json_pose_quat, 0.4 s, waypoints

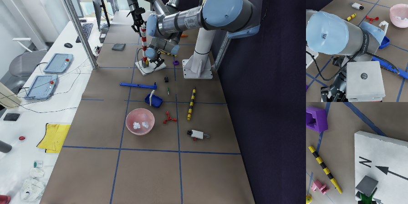R 383 -66 75, -14 -70 -70, 71 42 -57, 16. L 495 -34 329, -31 53 -79, 86 50 0, 34. Camera 360 1117 1016, 3 -58 -82, -100 -4 -2
{"right": {"position": [0.383, -0.066, 0.075], "rotation": [0.087, 0.384, 0.838, -0.379], "gripper": 0.016}, "left": {"position": [0.495, -0.034, 0.329], "rotation": [0.279, -0.471, -0.821, -0.161], "gripper": 0.034}}

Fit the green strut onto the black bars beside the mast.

{"right": {"position": [0.386, -0.065, 0.072], "rotation": [0.056, 0.365, 0.831, -0.417], "gripper": 0.000}, "left": {"position": [0.496, -0.034, 0.329], "gripper": 0.035}}
